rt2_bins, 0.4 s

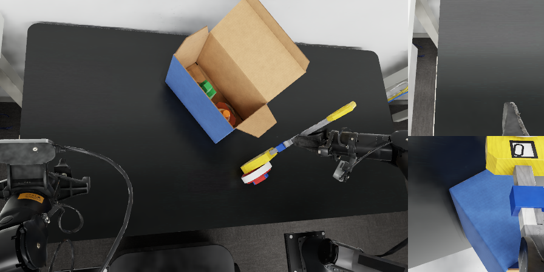R 289 -248 184, 30 65 -70, -37 76 54, 16. L 259 317 268, 56 -3 -83, -6 -100 0, 35. Camera 163 197 850, 22 -27 -94, -12 -96 25

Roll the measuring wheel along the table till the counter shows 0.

0 127 137 128 128 128 135 255 128 128 128 128 128 128 163
